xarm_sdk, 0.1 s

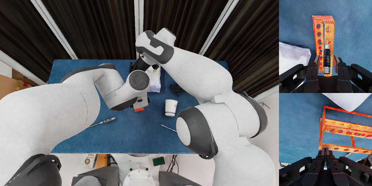R 589 98 110, -38 56 -74, -83 -56 0, 1. L 497 65 125, 26 10 -96, -34 94 1, 29. Camera 183 15 879, 38 3 -92, 8 -100 0
right.set_servo_cartesian([589.1, 98.4, 109.9, 179.9, 42.6, -55.7])
right.set_gripper_position(13)
left.set_servo_cartesian([496.9, 65.1, 124.9, 179.6, 16.2, -160.2])
left.set_gripper_position(293)

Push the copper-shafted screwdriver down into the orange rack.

right.set_servo_cartesian([588.9, 97.5, 98.8, 179.8, 41.8, -55.9])
right.set_gripper_position(1)
left.set_gripper_position(2)
